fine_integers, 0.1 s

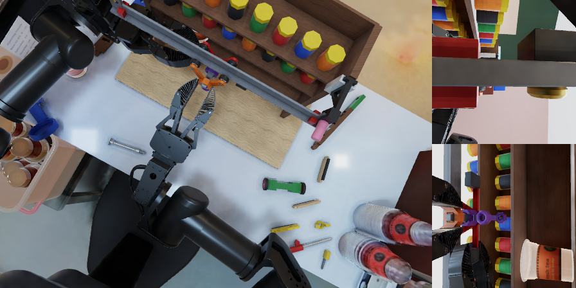R 456 7 289, 95 -2 31, 2 100 0, 27. L 508 63 298, 2 -97 25, -100 -2 -1, 27. Camera 303 -47 840, 12 -4 -99, 47 -88 9
45578,666,28898,164,12547,-150,2743,50787,6310,29797,10255,-10196,13416,2706

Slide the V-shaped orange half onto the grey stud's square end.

46257,681,29008,182,12546,-123,0,50793,6310,29798,10246,-10198,13420,0
